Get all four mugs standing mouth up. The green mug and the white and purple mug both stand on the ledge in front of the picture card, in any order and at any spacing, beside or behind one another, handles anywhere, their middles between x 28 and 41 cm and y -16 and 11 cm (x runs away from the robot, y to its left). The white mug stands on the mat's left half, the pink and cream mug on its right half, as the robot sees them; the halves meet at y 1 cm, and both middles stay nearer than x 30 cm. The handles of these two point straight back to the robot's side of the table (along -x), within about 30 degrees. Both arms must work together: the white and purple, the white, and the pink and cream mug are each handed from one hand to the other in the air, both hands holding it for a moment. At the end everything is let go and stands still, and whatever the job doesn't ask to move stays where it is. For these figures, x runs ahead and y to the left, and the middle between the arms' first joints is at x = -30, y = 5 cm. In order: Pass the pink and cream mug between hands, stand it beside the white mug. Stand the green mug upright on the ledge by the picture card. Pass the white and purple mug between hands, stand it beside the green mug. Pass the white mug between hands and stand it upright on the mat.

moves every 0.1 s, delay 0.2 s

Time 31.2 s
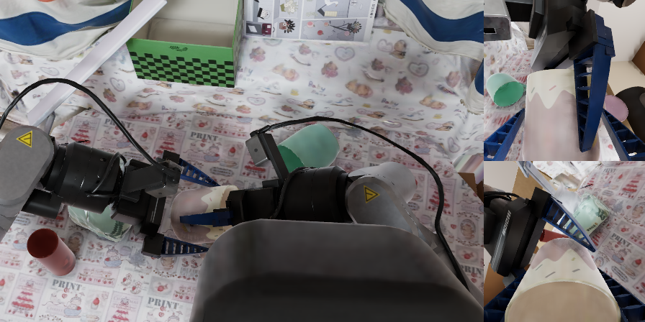C564 R484716331414550508549578538084e579685274 L489715331589543488487498401100e407675279

R585576512487499460490e523463542
R624568527488505453490e525452545
R654543539490512451490e524446541
R597515528496509471490e513466523
R594497528499511475490e511468517
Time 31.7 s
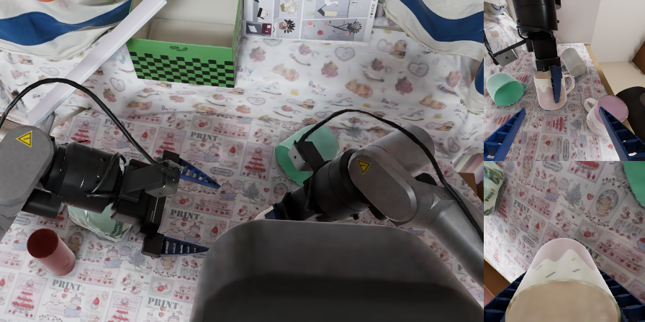C564 R532749340466594495592534521084e588671289 L489715331589543488488498401100e407675279

R608489525498515472490e511465517
R595483524500514476490e510470512
R536489511500505491490e503487506
R508497503
R502499500
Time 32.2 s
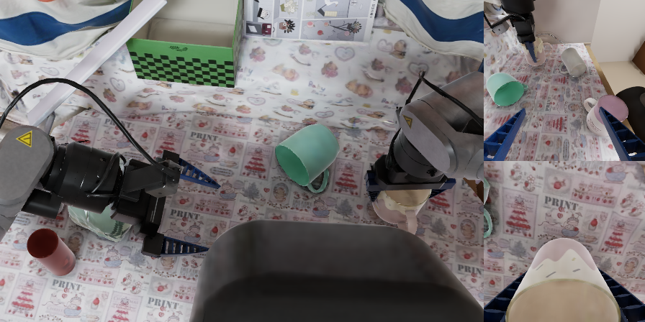C564 R571745351500600497600500503084e593656296 L489715331589543488488498401100e407675279

hold
hold
R501507501501500500490e499503499
R501522501503500500490e496510497
R501527498e495512496
R501516496e497507498
